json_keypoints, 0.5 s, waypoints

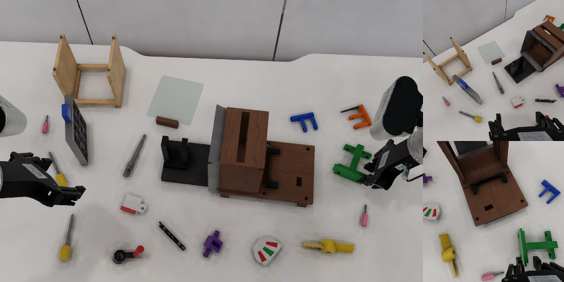R 416 -217 41, 9 25 -96, 92 -40 -2, 23. L 326 273 194, 38 -27 -88, -59 -81 -1, 62. Camera 94 51 776, 46 2 -89, 4 -100 0
{"right": {"points": [405.0, -247.2, 157.1, 396.3, -208.7, 41.8, 435.7, -226.0, 41.1]}, "left": {"points": [279.8, 305.8, 300.3, 301.5, 240.1, 194.0, 350.0, 306.2, 194.7]}}

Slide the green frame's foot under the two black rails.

{"right": {"points": [407.2, -239.4, 138.3, 398.4, -200.9, 23.0, 437.4, -217.7, 22.2]}, "left": {"points": [280.1, 306.1, 300.5, 301.7, 240.3, 194.2, 350.3, 306.5, 194.8]}}
